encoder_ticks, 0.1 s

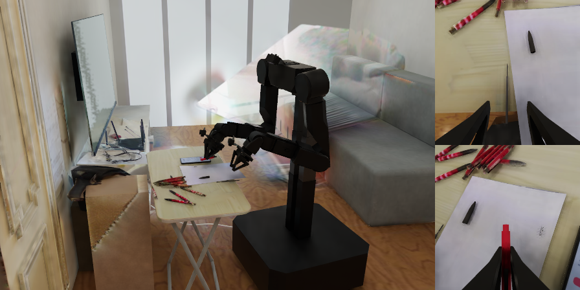R joints -1 1 14 -106 -14 1 64, 406 -71 64, 61 36 -71, 31 -93 -20, 10. L joints -9 -1 -17 119 -4 7 -71, 335 109 73, 63 -10 -77, -16 -99 1, 44. Camera 988 1685 803, -32 -88 -34, -94 34 0
2033,2061,2205,842,1889,2057,2774,10,1943,2038,1852,3404,1997,2127,1243,44

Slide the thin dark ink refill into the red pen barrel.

2152,2078,2144,735,1777,2020,2730,0,1947,2038,1853,3376,1999,2128,1258,45
